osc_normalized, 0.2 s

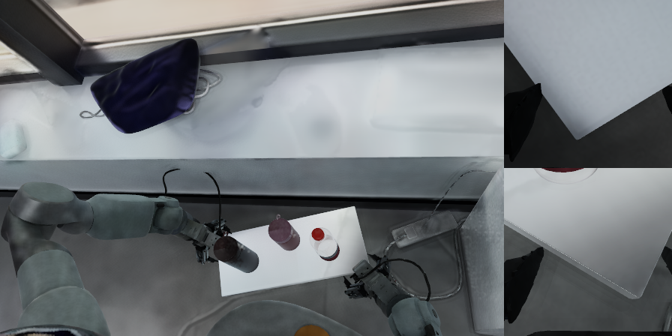R 343 0 49, 31 61 -73, 90 -44 0, 92. L 237 400 54, -2 -25 -97, -100 5 0, 92. Camera 205 -144 1260, 23 42 -88, 41 -86 -31

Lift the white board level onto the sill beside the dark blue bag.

[-0.024, -0.009, 0.146, 0.040, -0.020, -0.019, -1.00, -0.007, 0.018, 0.149, 0.005, 0.000, -0.011, -1.00]
